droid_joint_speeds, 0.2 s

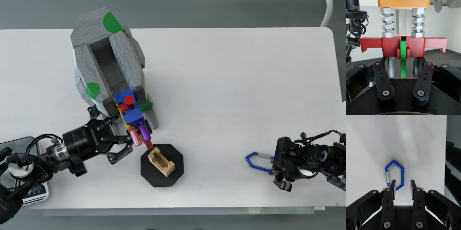R joints 71 -41 -33 78 -122 10 23, 307 -274 65, 6 25 -97, -97 23 0, 32. L joints -33 53 -27 -96 -68 -24 28, 370 103 340, 44 -90 -2, 90 44 0, 54. Camera 141 18 1183, 28 1 -96, 2 -100 0

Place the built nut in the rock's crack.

[0.00, 0.00, 0.00, 0.00, 0.00, 0.00, 0.00, 0.62, -0.14, -0.01, 0.14, 0.12, -0.11, -0.06, 0.07, 0.85]
